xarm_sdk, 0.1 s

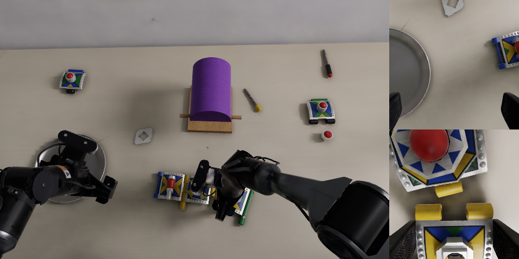R 220 -63 26, 2 4 -100, 93 -37 0, 72. L 222 248 174, 34 -14 -93, -38 -92 0, 98. Camera 10 -1 872, 43 3 -90, 1 -100 -3
right.set_servo_cartesian([220.0, -63.0, 26.4, 179.9, -2.4, 68.2])
right.set_gripper_position(614)
left.set_servo_cartesian([222.4, 248.3, 174.2, 180.0, -21.9, -22.4])
left.set_gripper_position(838)

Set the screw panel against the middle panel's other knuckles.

right.set_servo_cartesian([219.7, -62.9, 26.3, 179.9, -2.4, 68.0])
right.set_gripper_position(265)
left.set_servo_cartesian([222.9, 248.3, 173.9, 180.0, -21.9, -22.5])
left.set_gripper_position(850)
